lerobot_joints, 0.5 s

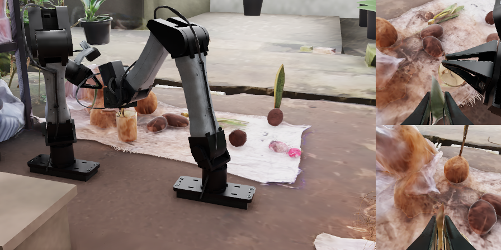R joints 67 106 53 30 42 15, 283 170 145, 88 37 -29, 39 -92 2, 10. L joints 38 67 51 -62 54 74, 245 239 192, 60 -56 -57, -67 -74 3, 15. Camera -894 -436 524, 90 29 -34, 31 -95 1
{"right_j1.pos": 67.3, "right_j2.pos": 105.5, "right_j3.pos": 52.5, "right_j4.pos": 29.7, "right_j5.pos": 42.2, "right_j6.pos": 14.8, "right_grip.pos": 10, "left_j1.pos": 38.0, "left_j2.pos": 66.7, "left_j3.pos": 50.6, "left_j4.pos": -61.6, "left_j5.pos": 54.2, "left_j6.pos": 73.5, "left_grip.pos": 15}

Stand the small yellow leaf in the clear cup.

{"right_j1.pos": 67.3, "right_j2.pos": 110.1, "right_j3.pos": 48.8, "right_j4.pos": 38.2, "right_j5.pos": 42.2, "right_j6.pos": 15.1, "right_grip.pos": 2, "left_j1.pos": 38.0, "left_j2.pos": 66.7, "left_j3.pos": 50.6, "left_j4.pos": -61.6, "left_j5.pos": 54.2, "left_j6.pos": 73.5, "left_grip.pos": 10}
